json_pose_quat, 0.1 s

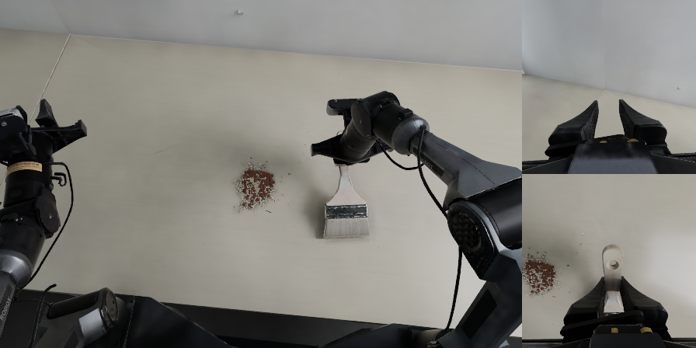R 367 -136 83, 14 2 -99, 14 -99 0, 23. L 304 429 279, 91 38 -16, 39 -92 1, 35. Camera -24 17 790, 43 3 -90, 9 -100 1
{"right": {"position": [0.367, -0.136, 0.083], "rotation": [0.004, -0.995, -0.072, -0.070], "gripper": 0.023}, "left": {"position": [0.304, 0.429, 0.279], "rotation": [0.124, -0.745, -0.155, -0.637], "gripper": 0.035}}

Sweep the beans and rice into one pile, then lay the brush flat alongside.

{"right": {"position": [0.376, -0.136, 0.049], "rotation": [0.001, -0.997, -0.073, -0.020], "gripper": 0.000}, "left": {"gripper": 0.036}}
